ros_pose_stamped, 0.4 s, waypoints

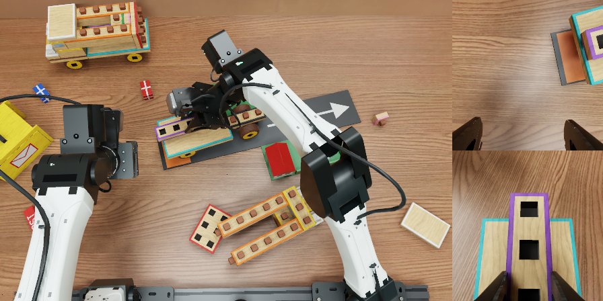R 378 115 117, -19 67 -72, 96 29 2, 31. L 285 251 168, 42 0 -91, 1 -100 1, 60. Camera 31 40 899, 34 -1 -94, -2 -100 0
right_pose: {position: {x: 0.3779, y: 0.1149, z: 0.1174}, orientation: {x: -0.552, y: -0.746, z: -0.228, w: 0.294}}
right_gripper: {position: 0.0309}
left_pose: {position: {x: 0.2853, y: 0.2512, z: 0.1684}, orientation: {x: 0.977, y: 0.003, z: 0.214, w: 0.002}}
left_gripper: {position: 0.0603}

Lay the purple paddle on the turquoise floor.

right_pose: {position: {x: 0.3758, y: 0.1156, z: 0.1075}, orientation: {x: -0.551, y: -0.744, z: -0.223, w: 0.306}}
right_gripper: {position: 0.0000}
left_pose: {position: {x: 0.2850, y: 0.2513, z: 0.1684}, orientation: {x: 0.977, y: 0.004, z: 0.215, w: 0.002}}
left_gripper: {position: 0.0612}
